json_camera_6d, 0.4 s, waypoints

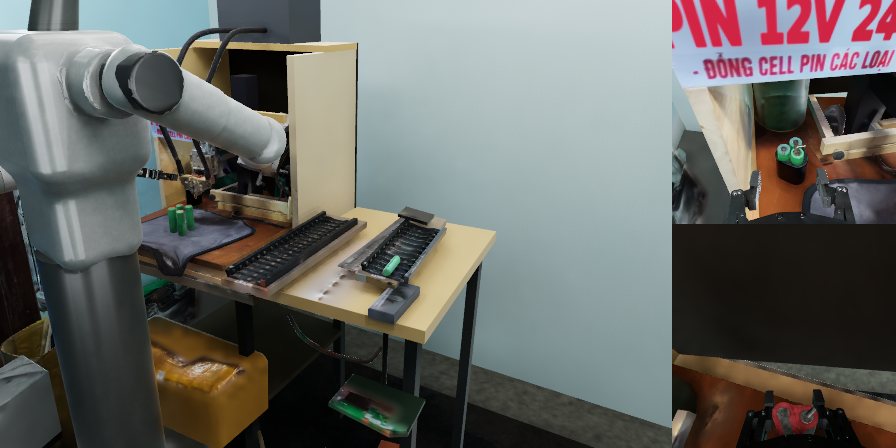R -150 -132 1573, 20 16 97, 93 28 -24, 38. L -459 -132 1465, 55 4 83, 81 21 -55, 56. Camera 515, 0 -93 -36
{"right": {"position": [-0.150, -0.132, 1.573], "rotation": [0.312, -0.946, 0.091, 0.928, 0.284, -0.241], "gripper": 0.038}, "left": {"position": [-0.459, -0.132, 1.465], "rotation": [0.196, -0.977, -0.083, 0.808, 0.209, -0.550], "gripper": 0.056}}

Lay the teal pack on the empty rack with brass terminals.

{"right": {"position": [-0.151, -0.141, 1.573], "rotation": [0.401, -0.913, 0.076, 0.895, 0.372, -0.245], "gripper": 0.000}, "left": {"position": [-0.459, -0.131, 1.465], "rotation": [0.198, -0.977, -0.082, 0.811, 0.210, -0.546], "gripper": 0.056}}
